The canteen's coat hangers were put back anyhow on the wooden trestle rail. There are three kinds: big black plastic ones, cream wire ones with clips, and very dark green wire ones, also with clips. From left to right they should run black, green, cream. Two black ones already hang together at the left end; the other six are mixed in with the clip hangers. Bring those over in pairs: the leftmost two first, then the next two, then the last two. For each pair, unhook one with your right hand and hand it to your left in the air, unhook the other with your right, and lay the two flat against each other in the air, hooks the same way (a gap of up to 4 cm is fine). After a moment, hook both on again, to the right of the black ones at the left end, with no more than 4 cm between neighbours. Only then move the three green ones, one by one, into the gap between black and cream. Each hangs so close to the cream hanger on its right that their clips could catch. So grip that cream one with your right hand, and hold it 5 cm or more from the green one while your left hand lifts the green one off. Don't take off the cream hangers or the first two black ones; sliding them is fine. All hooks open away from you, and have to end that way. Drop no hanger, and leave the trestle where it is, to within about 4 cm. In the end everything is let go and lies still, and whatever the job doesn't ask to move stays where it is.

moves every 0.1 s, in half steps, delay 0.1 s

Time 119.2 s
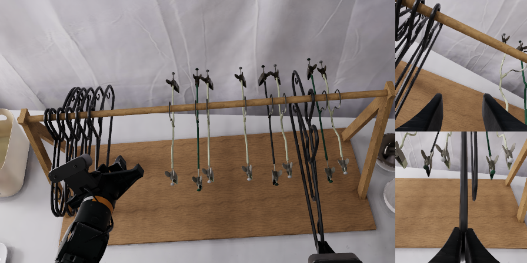C556 R548696306496543590600501504004 L444675347499543590590461520036

R525486442500490494497 L535462487524500478500
R534484445500488494497 L537458485524502476500
R542480444500486496497 L537456485526504474500
R534482455500486496497 L533460487522504478500
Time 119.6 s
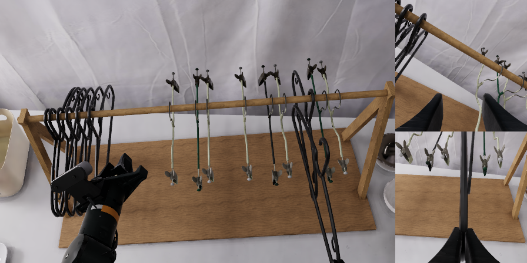C556 R554691295490542590599501511004 L449668344503531595583447515036

R531478463503484494497 L533458485524506478500
R527470468505482494497 L535456483524506478500
R508462481509480487497 L533456483524508478500
R491458493511480483497 L529460486520508480500
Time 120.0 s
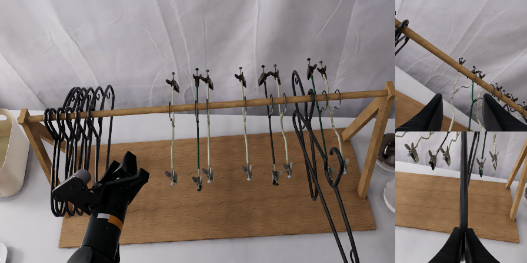C556 R560687290484540590598500518004 L452663342507520598577437508036

R463454513512482477497 L521476490513506489500
R442452525514484473497 L516488495508504495500
R440462527512486477497 L510496499
R433470534512488477497 L508500499
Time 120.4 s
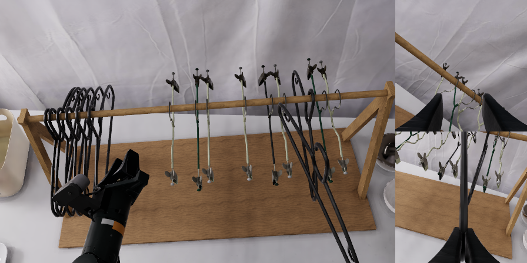C556 R555679291480537591595486527004 L455659341509512599573431501036

R429468544514488475497 L508500499
R439474539512492479497 L508500499
R435478544512492479497 L506500500
R432480548510494477497
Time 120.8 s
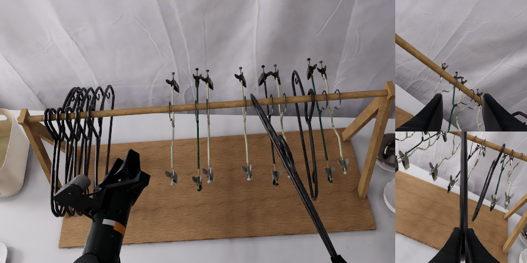C556 R546675296480535592592474530004 L455659340510511599573431501036

R424480556512492475497
R421482561512492473497
R442488545510494479497
R440490547510494481497
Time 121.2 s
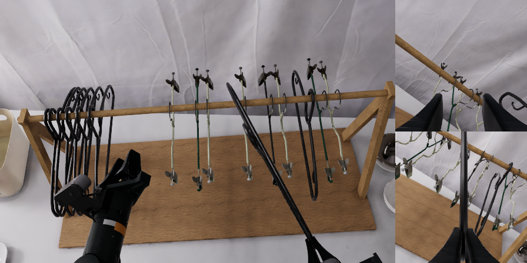C556 R537672303482534592588463530004 L455659340510511599573431500036

R434494554510494479497
R440490549510494481497
R434492552510492479497
R430494556510494479497
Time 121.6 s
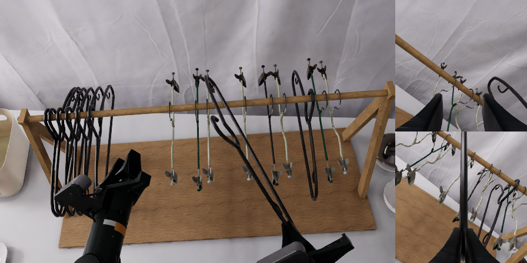C556 R528672311484533593583453531004 L455659340510511599573431500036

R427494558510494479497
R425496558512494479497
R423496561512494481497
R421496561512494481497
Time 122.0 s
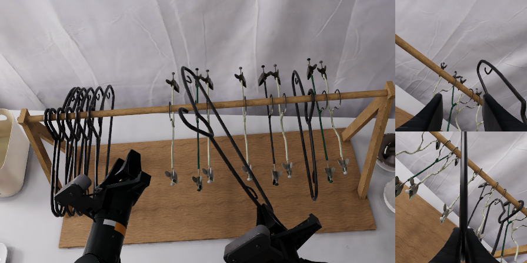C556 R517670319486530594576443530004 L455659340510511599573431500036

R442498545509494485497
R442498545509496487497
R438496549511498487497
R426494556513498485497
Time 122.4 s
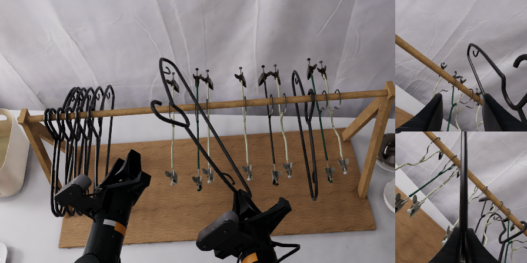C556 R507669326486527595571436528004 L455659340510511599573431500036

R444500545509498487497
R447500543509500489497
R451498540507500491497
R451498540509502493497
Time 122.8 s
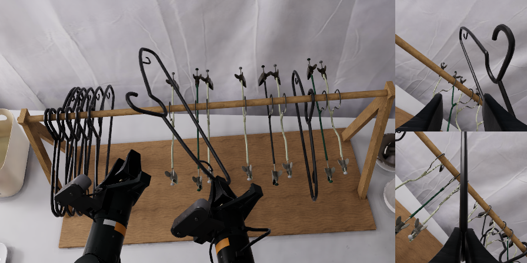C556 R497668333486523596568431526004 L455659340510511599573431500036

R457502536507502493497
R470504529505502494497
R474504522505500494497
R478504520505500494497
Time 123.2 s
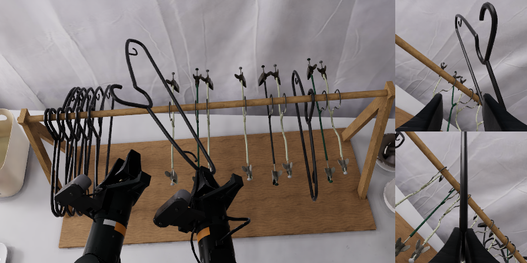C556 R491668338487520597566429524004 L455659340510511599573431500036

R480504520504500496497
R481506518504502496497
R483506517
R483506517504502496497
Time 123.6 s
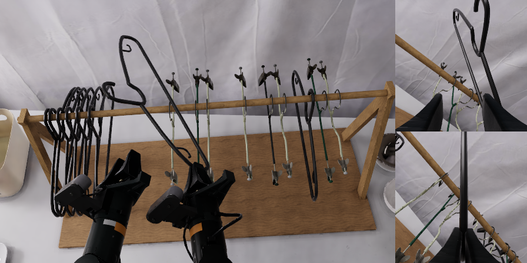C556 R487667340488519597565428522004 L455659340510511599573431500036

R481506516
R487508513
R493508509
R497506506
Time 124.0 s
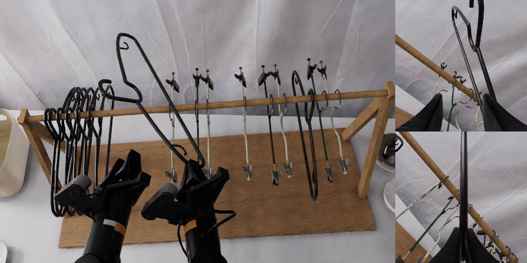C556 R486668341488518598565427522004 L455659340510511599573431500036

R497506506
R497506506
R497506506
R497504506
R498504504
hold
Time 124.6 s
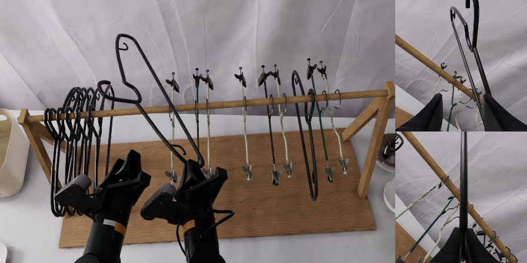C556 R485668342488518598564426521004 L455659340510511599573431500036

hold
hold
hold
hold
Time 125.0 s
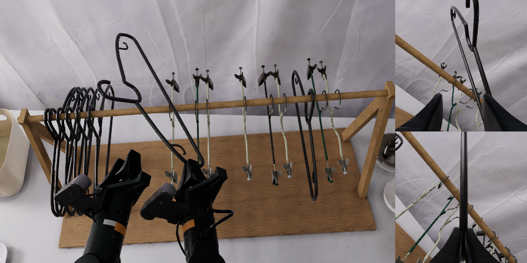C556 R485668342488517598564426521004 L455659340510511599573431500036

hold
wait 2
L499494508496496496500
L497488514492492495500
L494480525485490491500
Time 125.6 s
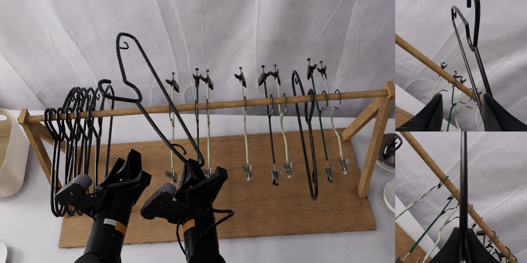C556 R485668342488517598564426521004 L456658341509513599572431502036

L490476527481488490500
L498480528477492490500
L500486528473494490500
L512490527473500492500
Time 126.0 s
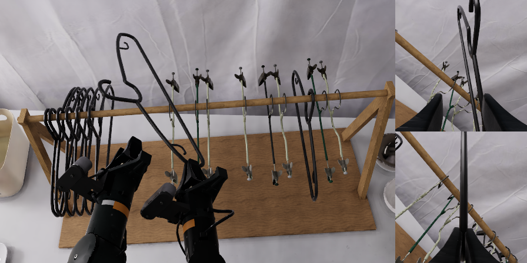C556 R485668342488517598564426521004 L457655346507521597568428511036

L522492528473506492500
L533498533475512492500
L539500539477516492500
L529502530486512495500
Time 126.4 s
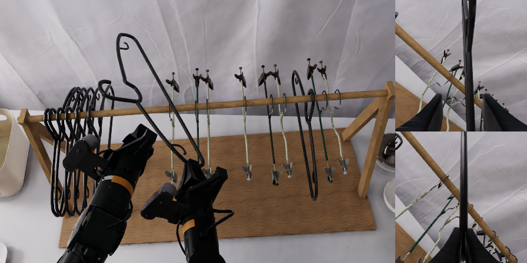C556 R485669342488518598564426521004 L461654351511535593565427519036

L516506529492508497500
L507508532
L503506534
L504502530
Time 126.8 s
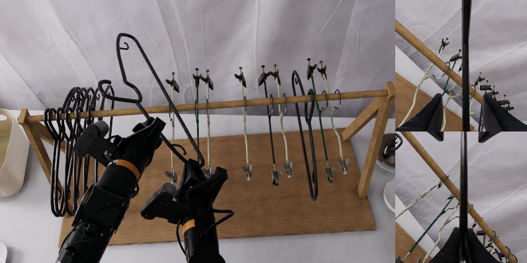C556 R485669342488518598564426521004 L465658357516541590565427522036

L504494524
L502490520
L501490518
L501492518
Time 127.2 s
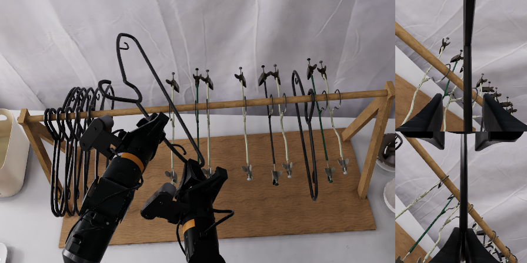C556 R485669342488518598564426521004 L465659360516541590565428522036

L501492518
L501492518
L499488512
L499486508504500498481
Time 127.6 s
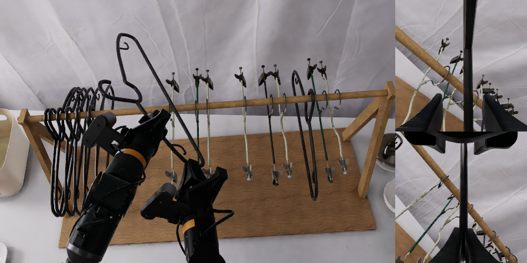C556 R485669342488518598564426521004 L466660363516541590565428522036

L498484504504500498481
L498484502504500498490
L496486500
L496486500
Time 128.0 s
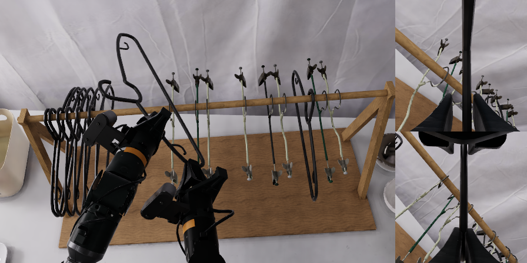C556 R485669342488518598564426521004 L466660363516541590565427522018

L498488500
L498492500502502500483
L500496500502502500483
L500498500502500500494
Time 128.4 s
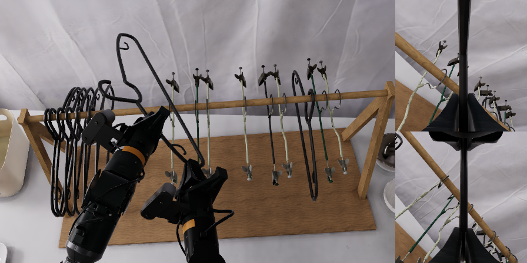C556 R485669342489518598564426521004 L466659363516540590565427521005

hold
hold
hold
hold
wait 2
